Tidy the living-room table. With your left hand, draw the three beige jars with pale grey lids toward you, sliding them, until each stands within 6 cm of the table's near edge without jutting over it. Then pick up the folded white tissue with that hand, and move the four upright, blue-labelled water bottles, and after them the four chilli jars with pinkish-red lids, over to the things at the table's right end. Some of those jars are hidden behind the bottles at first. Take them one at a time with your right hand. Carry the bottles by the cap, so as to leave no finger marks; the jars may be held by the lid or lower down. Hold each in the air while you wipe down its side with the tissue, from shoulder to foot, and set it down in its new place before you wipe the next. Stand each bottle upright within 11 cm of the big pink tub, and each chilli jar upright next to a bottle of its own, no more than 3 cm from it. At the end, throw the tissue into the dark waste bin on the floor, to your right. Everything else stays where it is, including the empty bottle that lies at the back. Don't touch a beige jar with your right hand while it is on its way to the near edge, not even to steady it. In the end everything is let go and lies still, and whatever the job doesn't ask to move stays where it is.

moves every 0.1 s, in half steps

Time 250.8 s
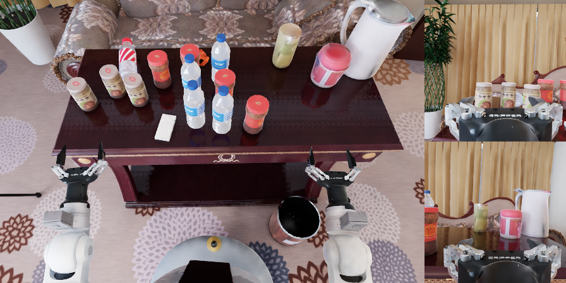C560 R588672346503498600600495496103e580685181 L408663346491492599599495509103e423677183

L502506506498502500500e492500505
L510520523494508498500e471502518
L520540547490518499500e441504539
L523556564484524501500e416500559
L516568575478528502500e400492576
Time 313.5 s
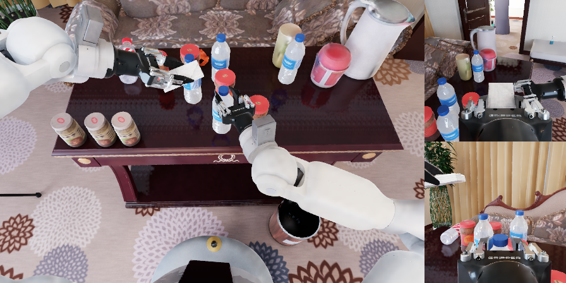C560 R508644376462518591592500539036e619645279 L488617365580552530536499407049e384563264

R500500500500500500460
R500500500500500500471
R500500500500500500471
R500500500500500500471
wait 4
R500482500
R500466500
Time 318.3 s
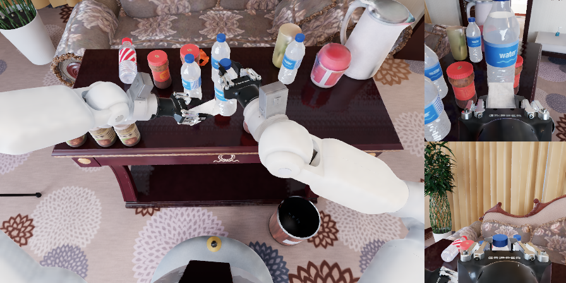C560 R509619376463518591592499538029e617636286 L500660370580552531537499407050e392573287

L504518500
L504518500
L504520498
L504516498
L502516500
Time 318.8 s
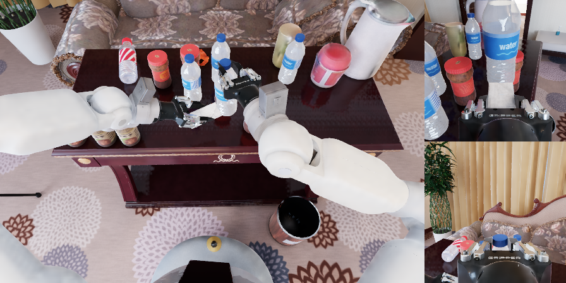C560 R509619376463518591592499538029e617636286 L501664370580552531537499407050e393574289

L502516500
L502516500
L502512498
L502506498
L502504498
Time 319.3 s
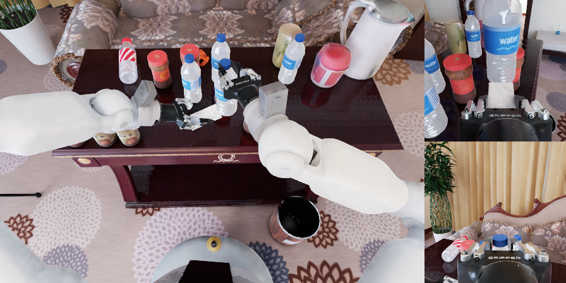C560 R509619376463518591592499538029e617635286 L501667371580552531537499407050e393575290

L502504498
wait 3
R503480510500498500490 L490492495
R506460520500494500490 L479482492
R521442530502494502490 L473474494
R537438541502498502490e521450486 L473478494
R556444550e526448480 L468482497
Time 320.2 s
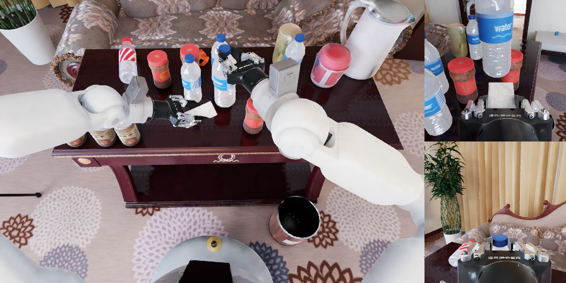C560 R509609380455518588589501545029e619630285 L496662369580552531537499407050e390573285

R566458553502506500490 L470472504
R570488549498508500490 L473462516
R574494546498510500490 L472464520502496498490
R578498544500510500490e525478468 L472464524
R580502544500510500490e525476466 L474466522
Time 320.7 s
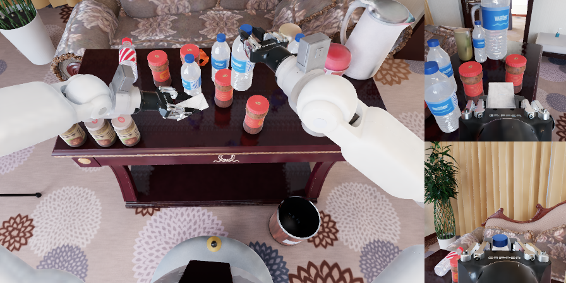C560 R522604390457517589590502543029e624624279 L490654372580551532537499407050e388572281

R584508543498514498490 L474464524500496500490
R581510540498514500490 L472462524
R577512536500512500490 L474462524
R581520538498514500490 L474464526
R579526536496516500490 L474464524502496500490
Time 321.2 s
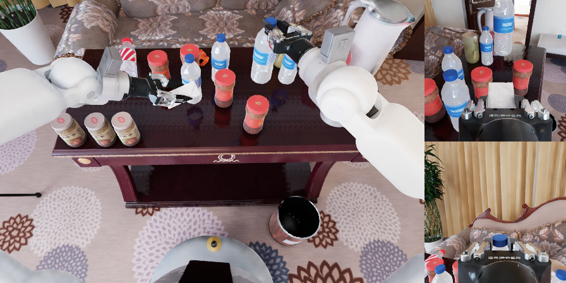C560 R538606398465517592594503535029e627623274 L484646377579552533539499408050e387570279

R579528534498516500490e514492477 L474460524
R579532532498516500490e514494477 L476460522
R581532530498516498490 L474462524500496498490
R576536526498518500490 L476460524
R576546524498518500490 L476460524
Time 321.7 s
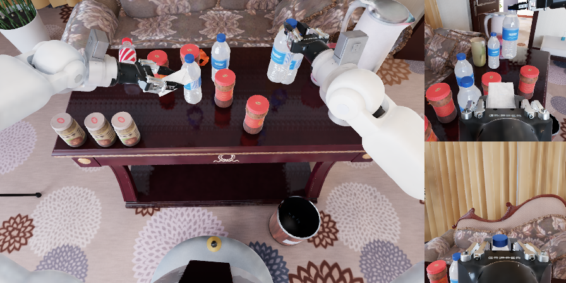C560 R553612404475516596597504524029e630624270 L478638382579552534540498409050e387569277

R572550522498518500490 L476460524502496500490
R574552520496520500490 L476460524
R570556518496520498490 L476460522
R570556518498520498490 L474460524
R570556518498522500490 L476460524502496498490
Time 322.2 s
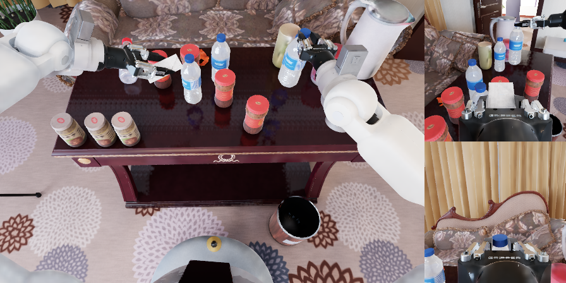C560 R567622409489516598599505510029e630627268 L473631387578552535542499409050e388568277

R568558519498522500490 L476460522
R564556521498522498490 L476460520
R560558523496524498490 L476458524
R541538515496516500490e493520509 L485472515
R535534513498514500490e491522509 L487476513500496500490
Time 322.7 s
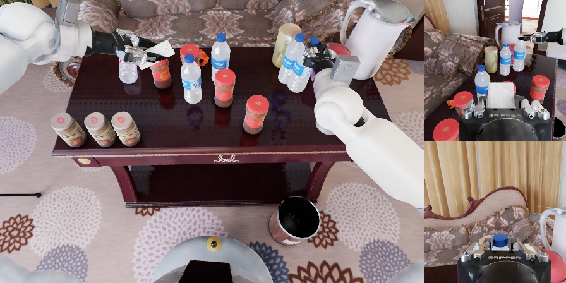C560 R577633414504517598600506495029e628630270 L468624392577552537543499410050e389567277

R544528519500518498490 L485476511
R544534519498516498490 L485472513
R531524510498510498490 L489482509
R524526504498508498490 L493484507
R518528503498506498490 L493484507
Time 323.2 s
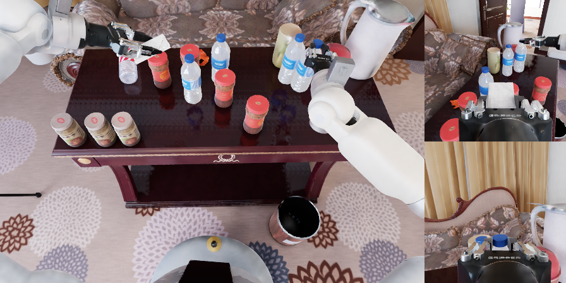C560 R581637417512517598599507487029e627633273 L465620394577552537544499410050e390566277

R518532503 L493484509
R520526500 L493486507
R518524501 L494488504
R518524501 L494488504
R518524501498506498490 L494488504
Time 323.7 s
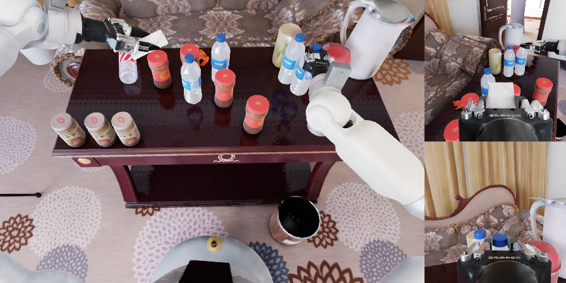C560 R582642417513518598599507486029e626634273 L464618395577552537544499410050e390565278

R518522501 L494488504
R514516501 L496490502
R516510499 L498494502
R516508499 L500494500
R516508499 L500494500
R516508499 L500494500
R514508499 L500494500
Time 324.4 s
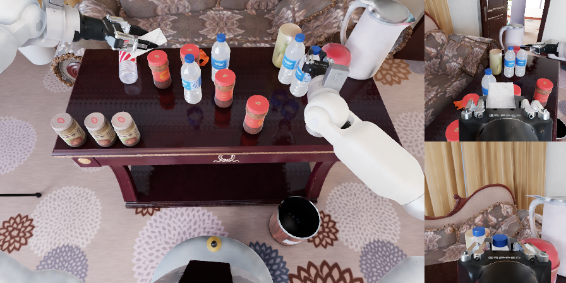C560 R583643417514518597599506485029e626635273 L463617395577552537544499410050e391565278

R514506499 L500496500
R510504499
R506504500
R504504500
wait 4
R500502500500500500520
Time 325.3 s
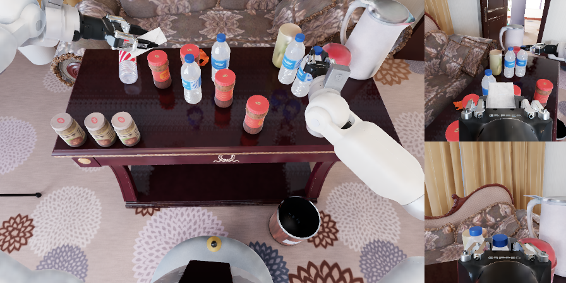C560 R584643417515518597599506484030e626635273 L463617395577552537544499410050e391565278

R500502500500500500520
R500502500500500500517
R498504500500500500506
hold
R498504500
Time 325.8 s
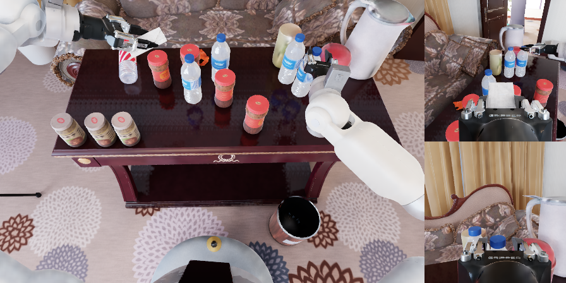C560 R584644417515518597599505484049e626635273 L463617395577552537544499410050e391565278

R498502500
R498500500
R495482488
R494466474
R494448470502498500506
R494446470502498500506
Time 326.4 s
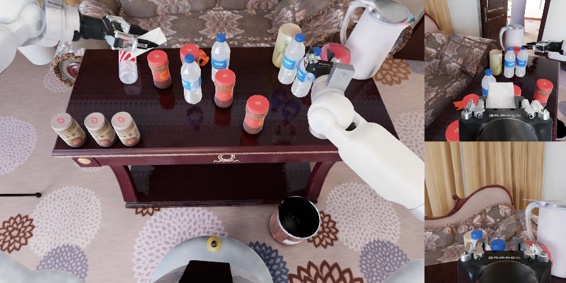C560 R583638413515518597599505484052e628633271 L463617395577552537544499410050e391565278

R497466482
R498482494
R500496498
R502496498
R502496498
R502496500
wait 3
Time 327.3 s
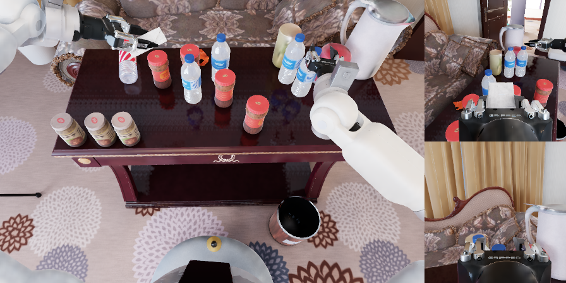C560 R583635411514517597599505485054e628632271 L463617395577552537544499410050e391565278

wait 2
R454502506500492502500e491500517
R339510513500472502500e470494555
R200520506500446500500e440484597
R283514495500460498500e455488568
R265514469502456496500e446478571
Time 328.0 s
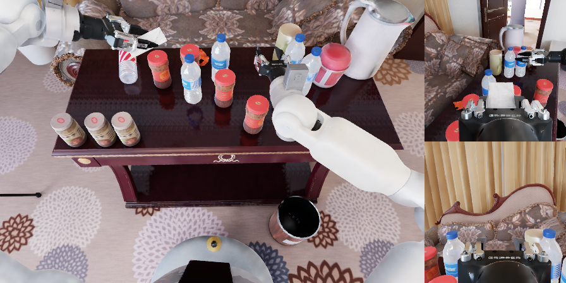C560 R538637411486517598599506513054e619629285 L463617395577552537544499410050e391565278

R196520440503440492500e421460593
R269520444501454492500e439472567
R343518442501468492500e452472546
R372516450502474494500e457472540
R411512463500482496500e470484526
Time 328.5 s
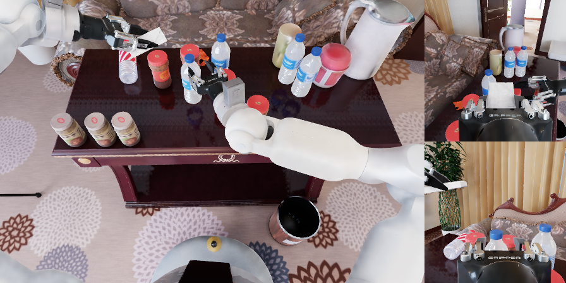C560 R489641398455518587589500546054e606622299 L463617395577552537544499410050e391565278

R485506493
hold
hold
hold
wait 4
R491504517
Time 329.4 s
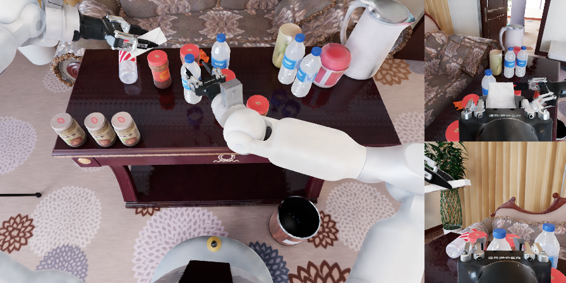C560 R487642398454518587588500547054e605622300 L463617395577552537544499410050e391565278

R484506531
R485506533
R493504519
R493504515
R491504517
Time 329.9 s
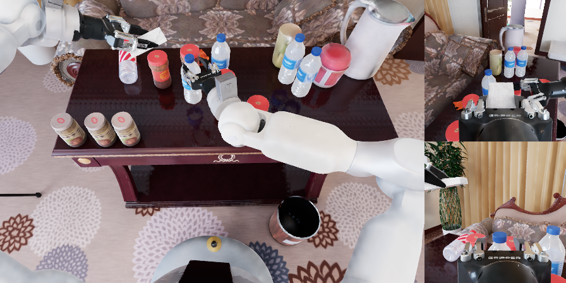C560 R485643403454518587589500547054e601622303 L463617395577552537544499410050e391565278

R491506517
R493504515
R491504513
R491504513
R493504515
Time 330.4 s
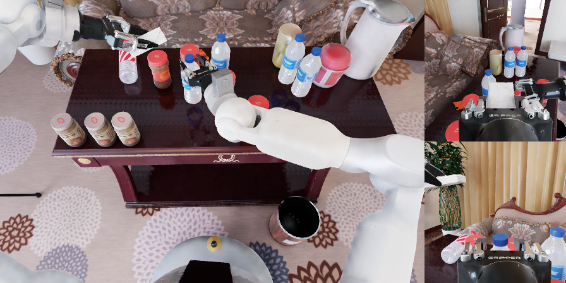C560 R483643407454518587589500547054e598623304 L463617395577552537544499410050e391565278

R497504510
R498502504500500500460
R498502500500500500460
R498502498500500500460
R498502500500500500471
